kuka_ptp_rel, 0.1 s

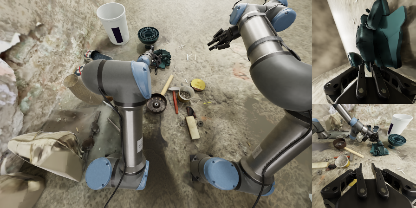R joints -100 -125 -62 -99 137 -112, 682 -318 265, -5 75 -66, 100 7 0, 33. L joints -94 -137 -96 22 84 105, 814 50 97, 85 -15 -51, -45 31 -84, 18. Camera 77 14 769, 40 0 -92, 0 -100 0

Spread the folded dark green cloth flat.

L: PTP_REL {A1 0.09, A2 0.05, A3 0.05, A4 -0.30, A5 -0.14, A6 -0.22}
L: GRIP(0.0)
